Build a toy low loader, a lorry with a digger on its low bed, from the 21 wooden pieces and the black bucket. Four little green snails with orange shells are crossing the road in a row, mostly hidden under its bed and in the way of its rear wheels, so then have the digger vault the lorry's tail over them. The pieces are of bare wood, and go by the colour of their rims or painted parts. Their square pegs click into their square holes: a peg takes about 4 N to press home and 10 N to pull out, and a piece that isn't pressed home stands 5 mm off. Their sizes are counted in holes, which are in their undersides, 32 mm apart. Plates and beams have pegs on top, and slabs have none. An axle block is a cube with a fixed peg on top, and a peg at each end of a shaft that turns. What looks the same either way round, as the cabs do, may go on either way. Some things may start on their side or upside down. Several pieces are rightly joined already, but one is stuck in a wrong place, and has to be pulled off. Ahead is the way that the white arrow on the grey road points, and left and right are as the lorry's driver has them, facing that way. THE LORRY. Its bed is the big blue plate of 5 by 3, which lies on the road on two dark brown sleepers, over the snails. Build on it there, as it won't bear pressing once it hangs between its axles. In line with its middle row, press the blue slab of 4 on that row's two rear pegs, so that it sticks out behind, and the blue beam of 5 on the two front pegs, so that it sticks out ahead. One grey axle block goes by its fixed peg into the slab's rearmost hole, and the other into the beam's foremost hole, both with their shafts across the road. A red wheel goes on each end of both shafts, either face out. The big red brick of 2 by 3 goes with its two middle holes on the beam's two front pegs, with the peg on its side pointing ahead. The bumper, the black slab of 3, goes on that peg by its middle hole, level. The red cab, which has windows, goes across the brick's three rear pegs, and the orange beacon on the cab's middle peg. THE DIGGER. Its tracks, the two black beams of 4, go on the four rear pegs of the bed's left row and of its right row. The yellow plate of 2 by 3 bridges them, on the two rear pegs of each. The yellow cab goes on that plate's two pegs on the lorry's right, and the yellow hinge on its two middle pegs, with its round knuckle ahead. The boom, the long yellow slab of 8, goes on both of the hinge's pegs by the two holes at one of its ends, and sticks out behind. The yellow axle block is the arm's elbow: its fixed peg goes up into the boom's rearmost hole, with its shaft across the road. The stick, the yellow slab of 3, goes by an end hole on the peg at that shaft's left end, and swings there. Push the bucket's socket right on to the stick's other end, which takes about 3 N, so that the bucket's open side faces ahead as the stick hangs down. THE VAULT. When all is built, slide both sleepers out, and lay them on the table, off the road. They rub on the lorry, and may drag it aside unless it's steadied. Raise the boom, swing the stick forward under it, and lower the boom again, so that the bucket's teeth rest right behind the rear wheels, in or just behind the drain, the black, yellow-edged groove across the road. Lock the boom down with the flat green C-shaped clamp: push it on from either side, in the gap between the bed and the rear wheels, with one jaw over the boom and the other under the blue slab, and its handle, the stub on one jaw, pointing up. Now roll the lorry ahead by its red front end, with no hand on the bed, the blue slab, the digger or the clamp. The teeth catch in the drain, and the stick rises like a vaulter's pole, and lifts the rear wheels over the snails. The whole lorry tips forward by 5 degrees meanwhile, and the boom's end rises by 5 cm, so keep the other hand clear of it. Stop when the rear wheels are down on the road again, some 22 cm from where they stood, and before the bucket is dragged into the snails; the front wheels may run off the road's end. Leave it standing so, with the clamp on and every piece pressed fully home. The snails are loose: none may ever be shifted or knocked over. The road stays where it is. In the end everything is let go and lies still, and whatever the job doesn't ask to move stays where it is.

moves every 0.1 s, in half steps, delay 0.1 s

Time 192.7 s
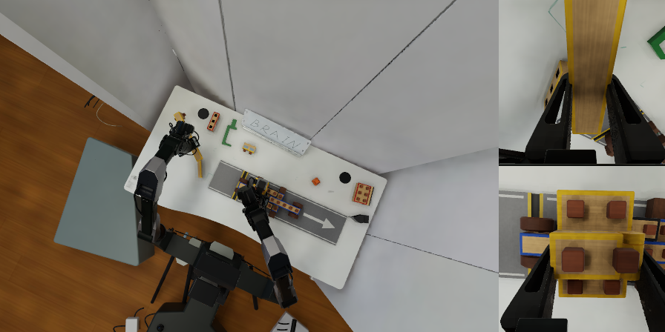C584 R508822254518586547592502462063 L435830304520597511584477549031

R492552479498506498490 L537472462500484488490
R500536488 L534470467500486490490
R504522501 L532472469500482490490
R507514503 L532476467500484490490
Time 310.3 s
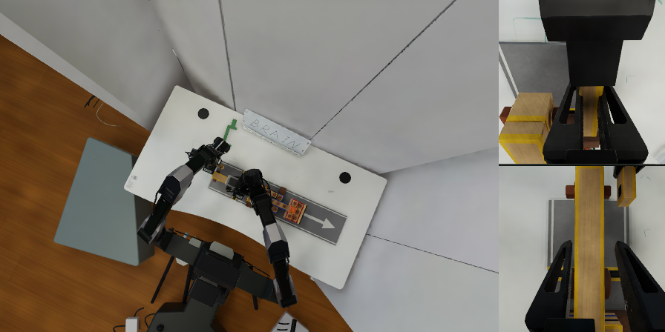C584 R477817264436571530541499591042 L457836286501600499540500591015

hold
R492516500
R488528500
R485536499498498498500
R490534500
R491530504
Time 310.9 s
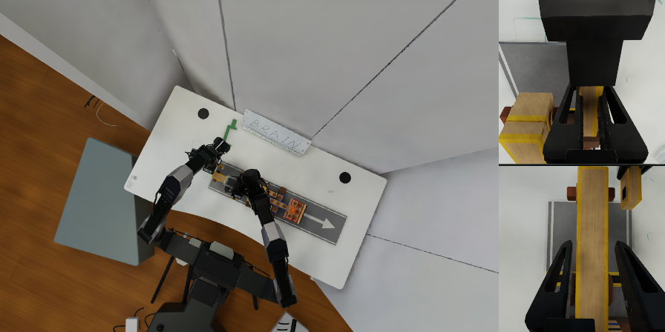C584 R475821264436571529540499591042 L457836286501600499540500591015

R493524504
R494522501
R496516501
R496516501
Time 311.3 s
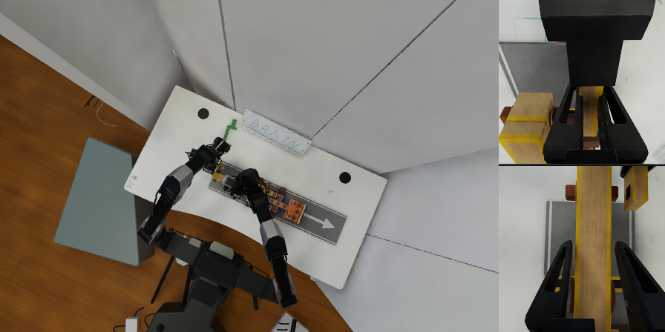C584 R473824265436571529540499592042 L457836286501600499540500591015

R494516501
R494518501
R496514501498502498460
R500510500498502498460
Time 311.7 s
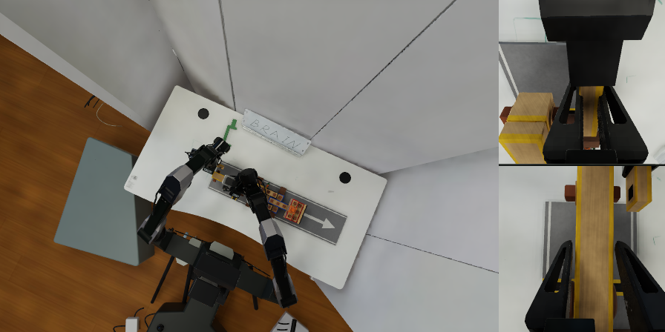C584 R473826265436571529541499591031 L457836286501600499540500591015

R500506500500500500470
R500508498498500498470
R500504500498500500470
R500506498
R502508498
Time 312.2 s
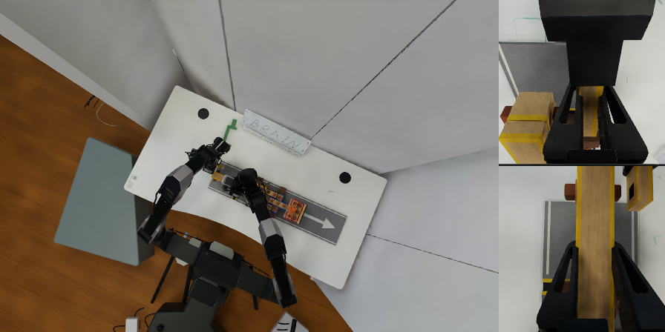C584 R472826265436571529541499591031 L457836286501600499540500591015

R502506500
R502506500
R502506500
R502506500
R502506500
R502506500
R500504500 L499500496500502500490
R500502500 L498498490502504500490
R500500500 L500496488
L502494491504502499490
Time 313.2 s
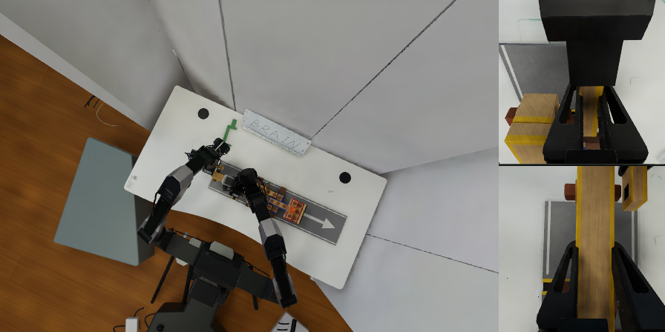C584 R472826265436571529541499591031 L456836284500600499541501591015

L503494495
L502496498
hold
hold
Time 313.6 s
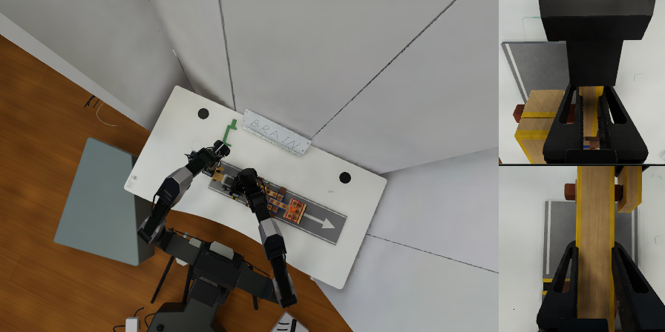C584 R472826265436571529541499591031 L456835283500600500542500591015

hold
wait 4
L500502508
R498500500 L498504513502500500490
L499502506
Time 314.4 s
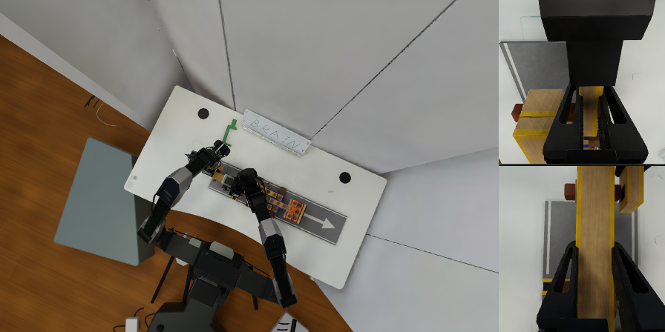C584 R472826265436571529541499591031 L456835284501600501542499591015

L501502496
L500502492
L500500492
L499498496
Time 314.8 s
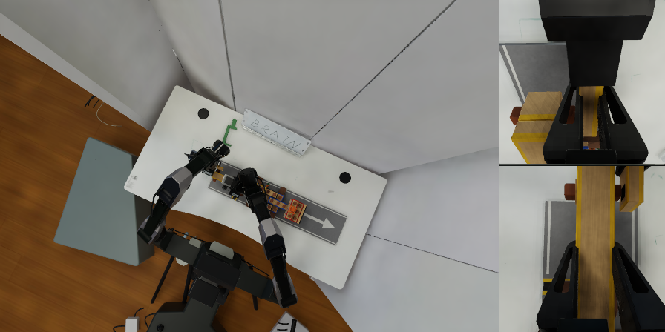C584 R472826265436571529541499591031 L456836284500600501542499591015

L499498496
L499500496
L499500494
L498500490
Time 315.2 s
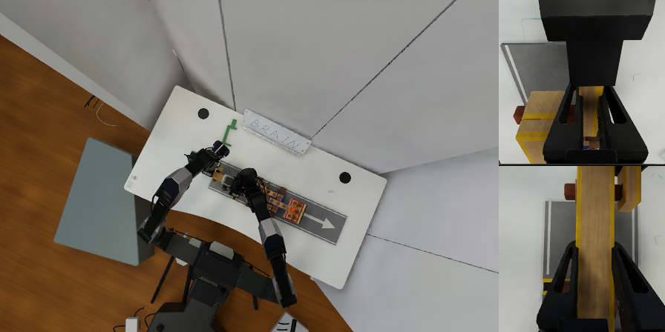C584 R472826265436571529541499591031 L456835283500600502542498591015

L497498486
R511494514506504499490 L488500470495504503490
R522490526510508498490 L481504457487506509490
R522488526510508498490 L485504466489504506490
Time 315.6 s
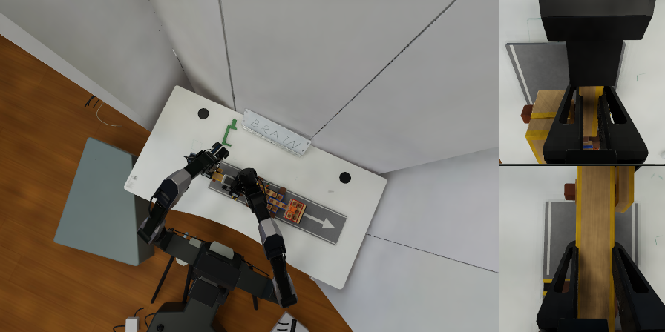C584 R472826265436571529541499591031 L455835281500600502542498591015

R527486533512510498490 L481506459484506509490
R532486538513512495490 L481508457482506510490
R537484543515514495490 L478508451480506512490
R538484545515514495490 L476508450480506512490
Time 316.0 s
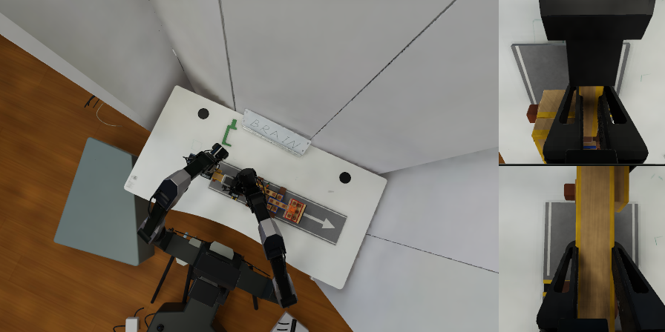C584 R472826265436571529541499591031 L454835281500600501542499591015

R538484545515514495490 L478508451480506512490
R537484543515514495490 L478508451480506512490
R533486540514512497490 L479508457482504512490
R530488535512510498490 L482506463486504509490
R527490531512508498490 L485504466487504509490
R524492528510506498490 L486504470489504506490
R521494524508506498490 L487504474489502506490
R522494526508506498490 L489504474489502506490
R522490526510506498490 L489506474489502506490
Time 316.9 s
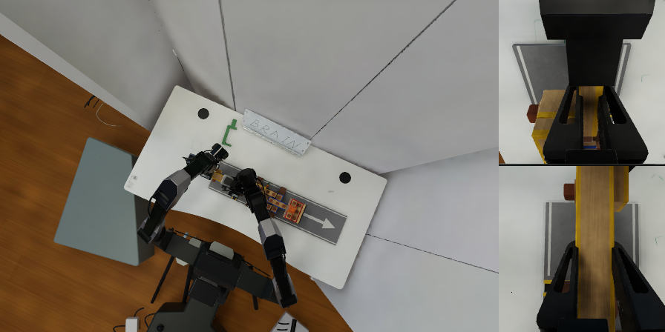C584 R472826265436571529541499591031 L454835280500600501542499591015

R522492526510506498490 L489506474489504506490
R522490526510506498490 L489506474489504506490
R522492526510506498490 L489506474489504506490
R522492526510506498490 L489506474489504506490
R524490526510506498490 L489506474489504506490
R524490526510506498490 L489506474489504506490
R508494511504502499490 L496502491496502503490
R495500495498498500490 L501500506502500500490
R496498499498498500514 L501500506
R498496500500500500509
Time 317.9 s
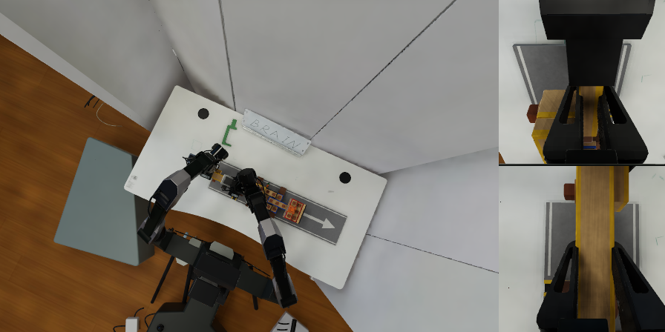C584 R472826265436572529541500591032 L454835280500600501542499591015

R502498502502500500507
hold
R502498502
R503496504
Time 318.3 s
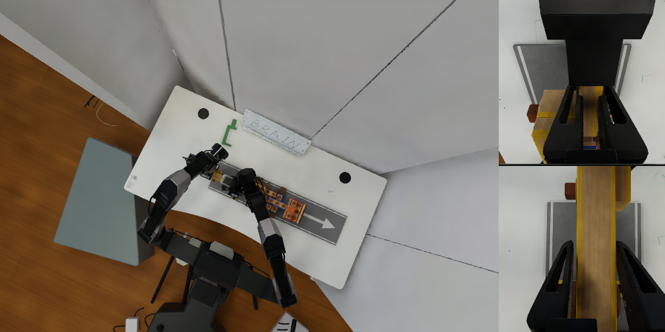C584 R471826265436572528541500591040 L454835280499600501542499591015

R514468499
R525440493
R520444498
R530444486509492496500 L502504500495500487490
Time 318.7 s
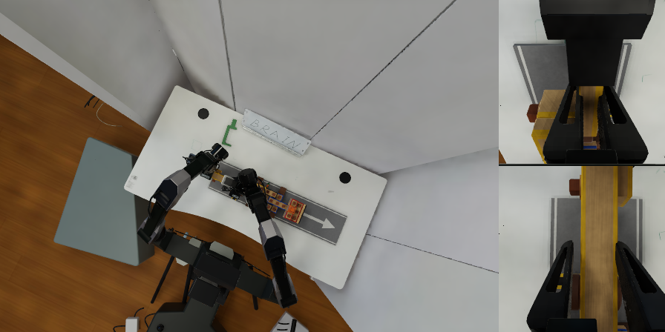C584 R474821263437572527541501591040 L454835280499600501542499591015

R542452467508484490500 L504508497489500476490
R539464472504490491500 L498506498490498480490
R541470469508486488500 L494506501490498480490
R544482456511476482500 L498506498488498470490
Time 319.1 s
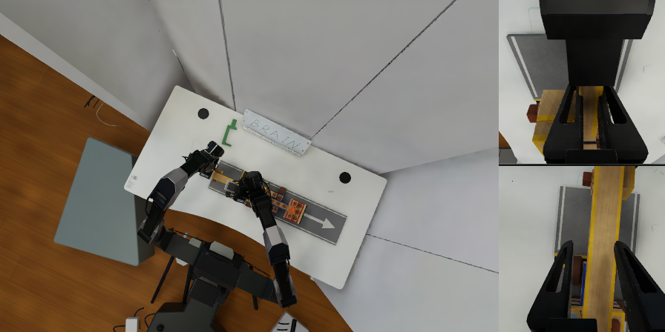C584 R479815257439575524530494595040 L456837280515599494543499590015

R551492451510474478500 L500508498485498466490
R552490455510474480500 L498508498485498466490
R549492457510474480500 L500510498485498466490
R549496459510474480500 L502510498485498466490
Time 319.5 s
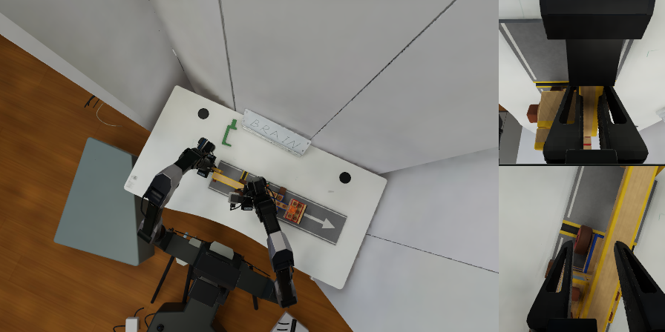C584 R487816247447583517509486599040 L457838279539591484542498591015

R545500460510474480500 L502508498485500468490
R545502462510474480500 L502510498484500471490
R544502467510474480500 L502510498485498475490
R545504468508474480500 L502510498487498476490
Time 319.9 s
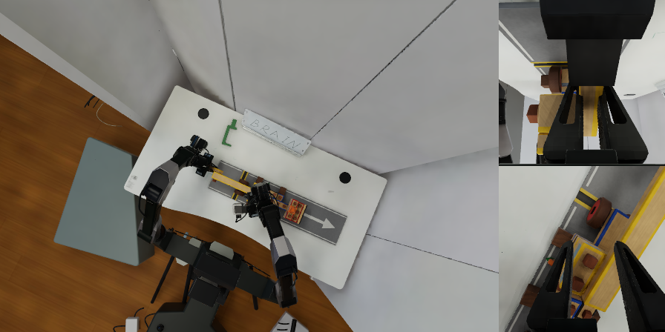C584 R495817240457589513486480597040 L458839279557578475542498591015

R543506469508474480500 L500508498493498487514
R543508471510474480500 L496506499497498496509
R541508471510472480500 L479480508500500500507
R541508471510472480500 L462456516
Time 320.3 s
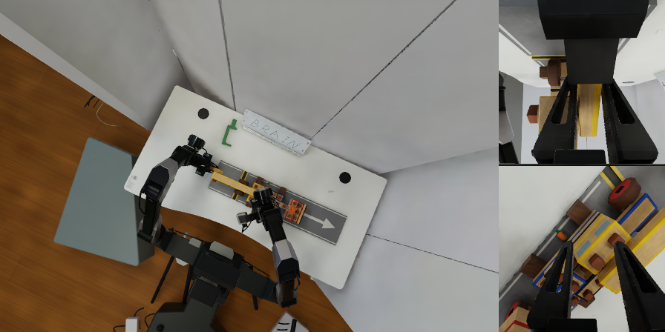C584 R502820234468594510464478591040 L457839278561574472542499591024

R527502482507486486500 L471460518
R523502485506488489500 L482448514501496496500
R525502485508482488500 L484436503497498495500
R525504483508482488500 L485434505
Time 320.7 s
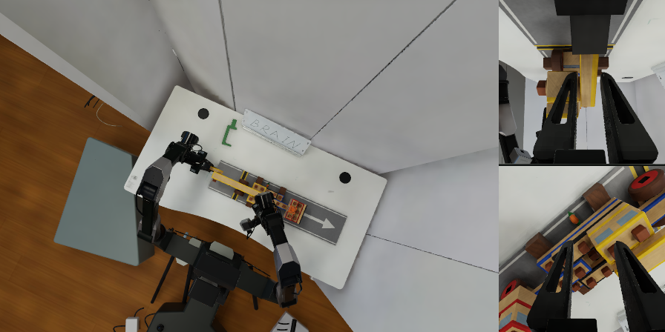C584 R507822230477597510451479584040 L453830280562573472542500591024

R525504485507482486500 L500430500500498492518
R525506485507482486500 L516426487496498489518
R525506483507482486500 L519426482495498487511
R527508482507480484500 L527430472492500483500
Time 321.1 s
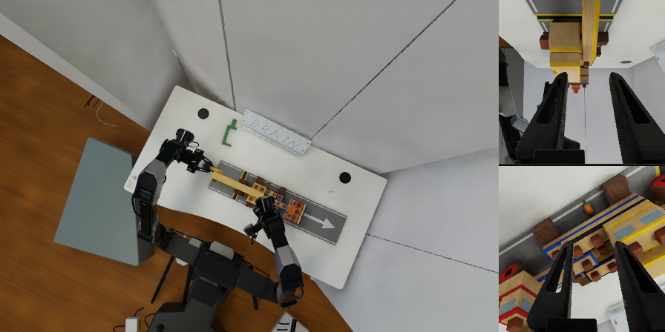C584 R511824227485598511439482577040 L454817280567568471540499592041

R529510482509478484500 L531434463489500478500
R522508485508482488500 L528448466490500482500
R523510485507480484500 L525486464490502482500
R530514488510474480500 L530516457487502478500
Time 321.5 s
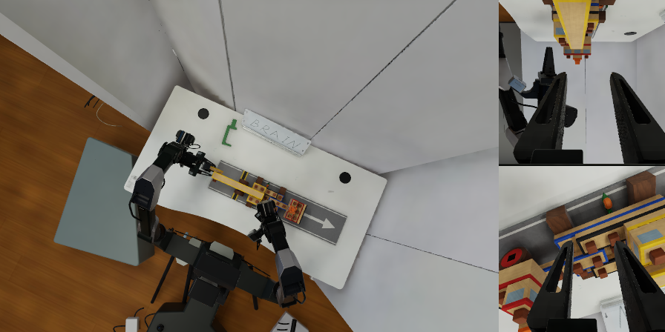C584 R516827224494599514427486566040 L460807275577556468540498592041

R530522486510472480500 L529546460489502486500
R528524486508472480500 L524556469493502495500
R519514492506482489500 L515536483
R518520496506484489500 L506518489
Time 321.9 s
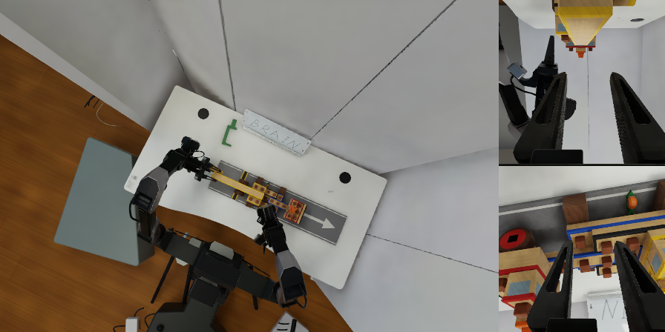C584 R521831221503598519415493552040 L464815269580550465541499591041

R520524500507480484500 L501506496
R518524496503484487500 L501504496
R510522498503492493500 L501504496
R509522502501496496500 L499504496
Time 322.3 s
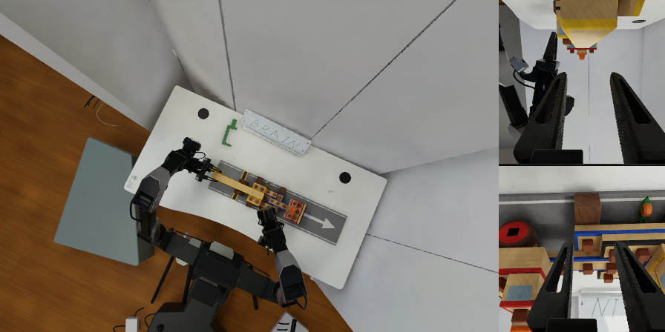C584 R524835222509597523410498543040 L465816269580549465541499591041

R508522500 L499504496
R507520503502496498500 L499502496
R507516503 L499502496
R509516502 L499502496
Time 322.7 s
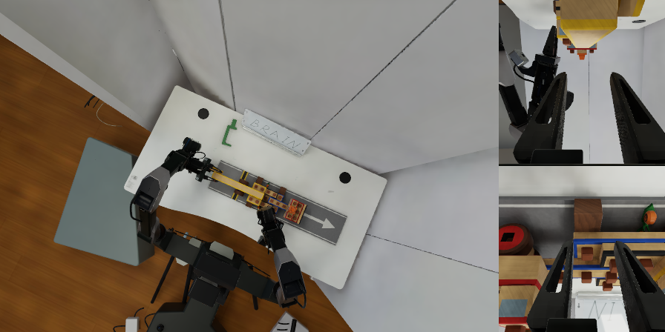C584 R524839222509597524409498541040 L465816269580549465541499591041

R511516502 L499502496
R508514500500498498500 L499502496
R506508501 L499504496
R506502501
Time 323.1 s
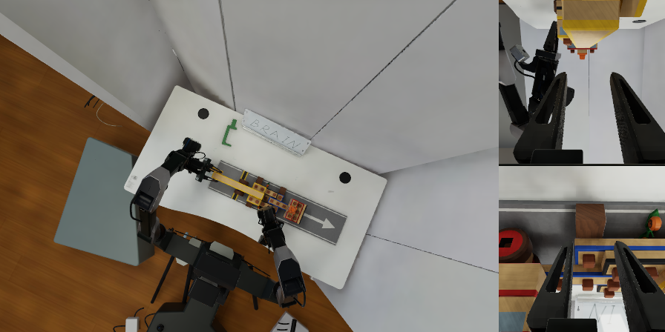C584 R524841222510597524408499540040 L464816269580549465541500591041

R506500501
R506500501
R504500501
R505498503
R505498503
R505500503
R507518505 L509514496
R507532507500502500500 L519526492
R509530502 L514524491
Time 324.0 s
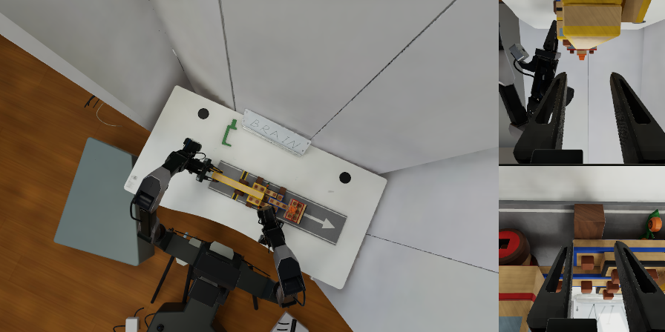C584 R524843223510596525409499540040 L466818268580549465540500592041

R508528500 L511524492
R507526503 L511522496
R507524503 L511522494
R506522501 L509518494
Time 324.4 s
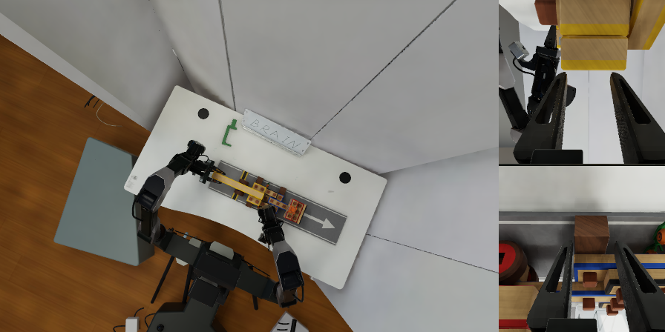C584 R525848224510597524409499541040 L469822267580549464541500591041

R507520503 L505516497
R507518503 L505516497
R506514501 L504512497
R506514501 L505512497
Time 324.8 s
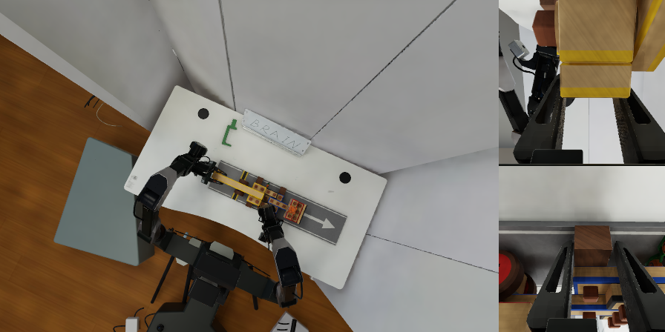C584 R525851224510597524409499541040 L470824266580549464541500591041

R507514503 L506512499
R506512501 L504510497
R506506499500500498460 L502506498500502502460
R504502499500500500460 L500502500500502500460
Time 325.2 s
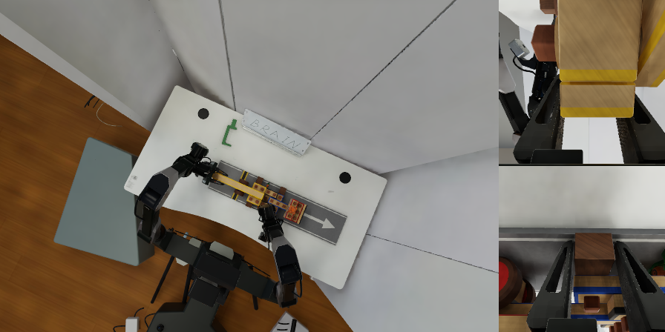C584 R525853224510597524409500541030 L470826266580549464541500591031

R504500501500500500471 L500502500500500500470
R504500501502500500471 L500502500500500502470
R504500501502500500471 L500502500500500502470
R504500501
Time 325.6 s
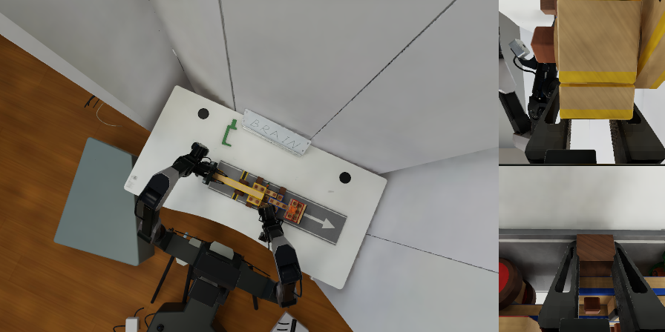C584 R525853224510597524409499541030 L470826266580549464541500591031

R504500501
R504500501
R504500501
R504500501
R504500501
hold
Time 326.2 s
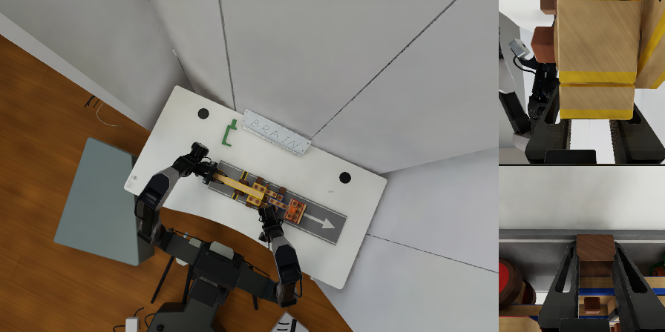C584 R525853224510597524409499541030 L470826266580549464541500591031

hold
hold
R495498487 L500500510502498500490
R487498474 L500498520506496499490
R476498454 L502498522506498499490
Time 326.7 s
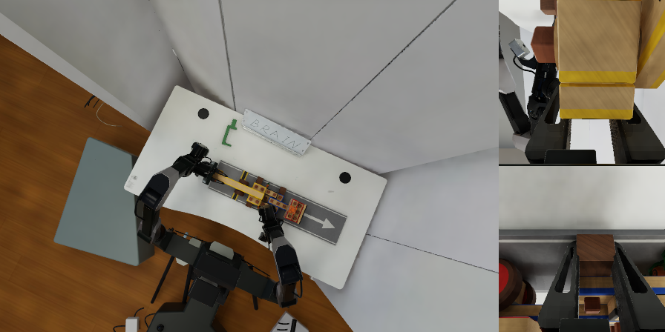C584 R525853224511596526409499542030 L471826266579549464541500591031

R470500433 L502500520
R465500430 L502500522
R465500430 L502498522505496497490
R468498431 L502498520505496497490
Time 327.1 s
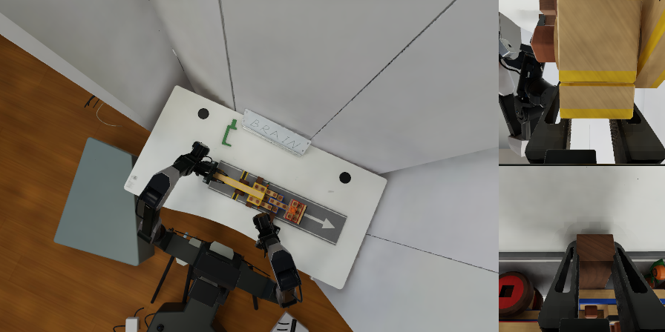C584 R520853213511596526410499543030 L471826267579549463542501591031

R467498429 L500498518504496497490
R468498431 L500498518
R468498433 L500498518506496499490
R468498433 L500500512504498499490
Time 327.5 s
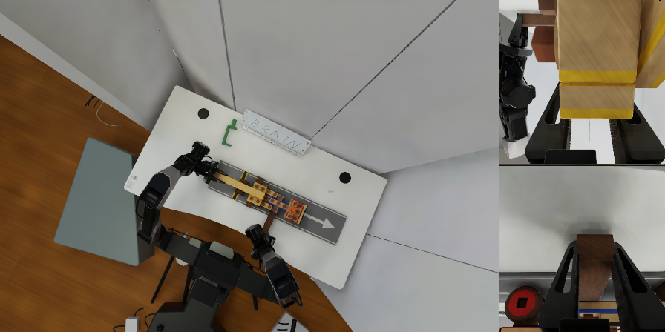C584 R515853201511596525410499543030 L471826267579549463542501591031

R468498433 L499500506500500498490
R482478432498502500490 L498498502
R495458436498508500490 L498498498
R517450452500522502490
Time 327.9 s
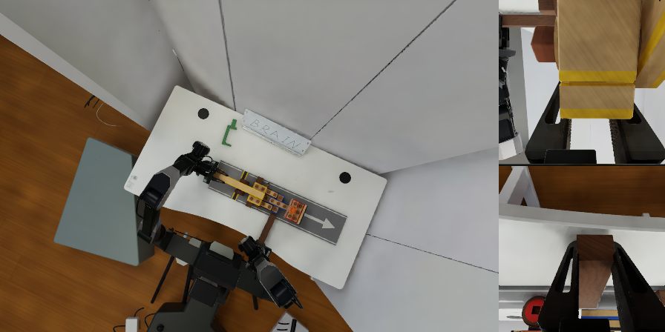C584 R512851188513597522411502547030 L471826267579549463542500591031

R528452466503532505490 L498496500
R534462477501536504490 L496496503
R531470483501538504490 L498496502
R527478492501538504490 L498496502
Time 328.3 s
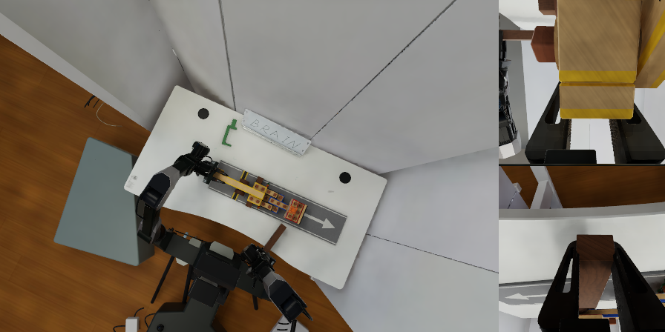C584 R519844182517597518426501567030 L471826267579549464542500591031

R524482497500536502490 L498498502
R523486501500538502490 L498496502
R523488501500538502490 L496496503
R523492503502538502490 L496496503
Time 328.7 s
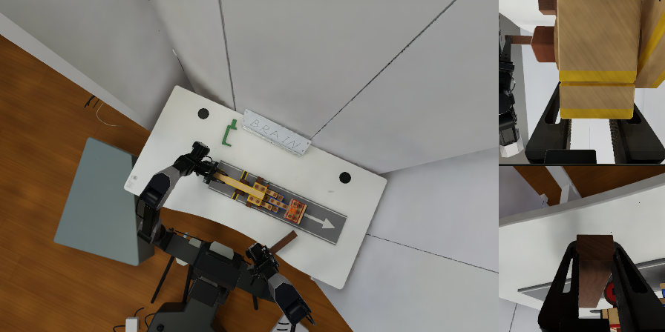C584 R524842181521597513446501584030 L471826267579549464542500591031

R522494506502538500490 L498496502
R518498511500538500490 L498496502
R515502515500538500490 L498498502
R513512524500538498490 L498498502
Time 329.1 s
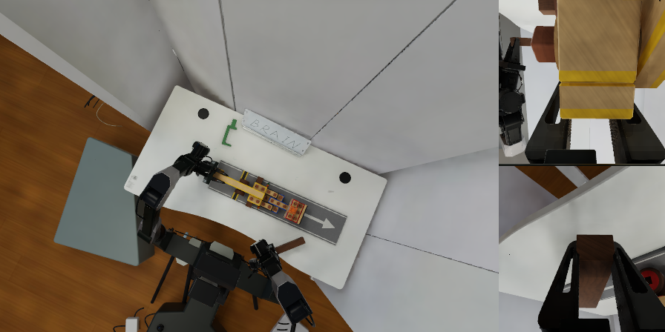C584 R528842183524597508471499596030 L471826267579549464542500591031

R508518529500534498490 L498498502
R503516524498522498490 L498496502
R501520514498510500490 L498496502
R499522506500506500490 L498496502
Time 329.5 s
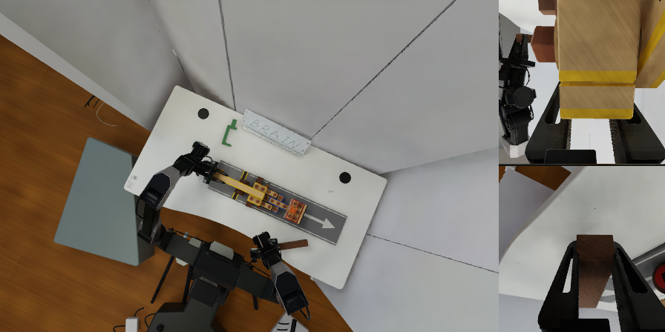C584 R530845187526597504487500599030 L471826267579549464542500591031

R498520502 L496498503
R500518498 L498496502
R498516500498502500490
R498516500
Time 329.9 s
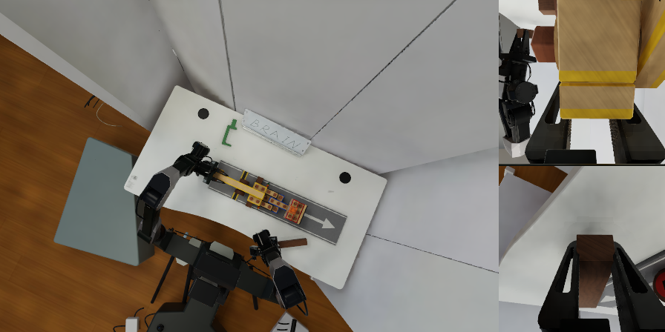C584 R530848189525597504489499599030 L471826267579549464542500591031

R498516500498504500490
R500512498
R500506498
hold
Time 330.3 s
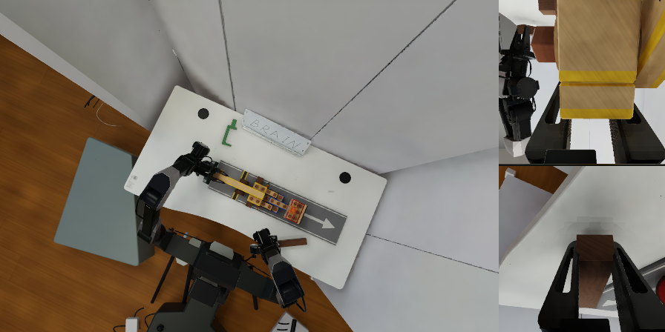C584 R530851189526597503491499600030 L471826267579549464542500591031

hold
hold
R498510498
R498520498 L502500500
R500522498
